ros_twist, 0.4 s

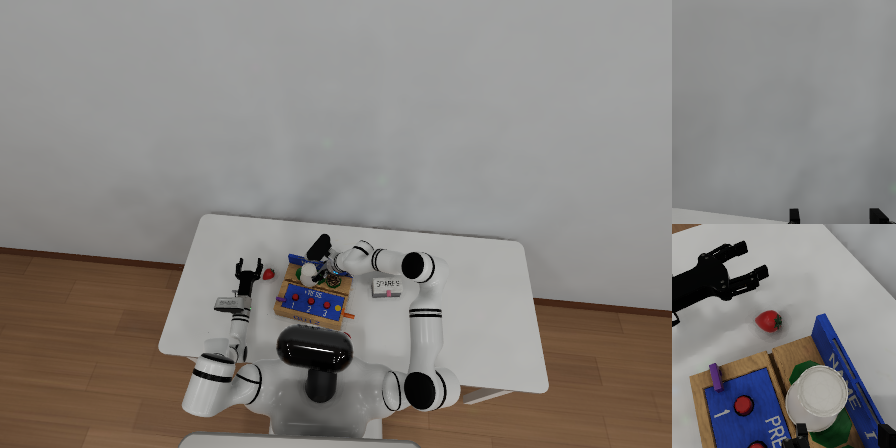R 417 33 186, 25 37 -90, 84 -55 1, 62. L 468 302 125, 100 -1 2, -1 -99 11, 62. Camera -112 -28 1396, 51 1 -86, 4 -100 1

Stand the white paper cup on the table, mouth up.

right_twist: {linear: {x: -0.022, y: 0.021, z: 0.001}, angular: {x: -0.05, y: 0.07, z: 0.07}}
right_gripper: {position: 0.062}
left_twist: {linear: {x: 0.000, y: 0.000, z: 0.000}, angular: {x: 0.00, y: 0.00, z: 0.00}}
left_gripper: {position: 0.062}
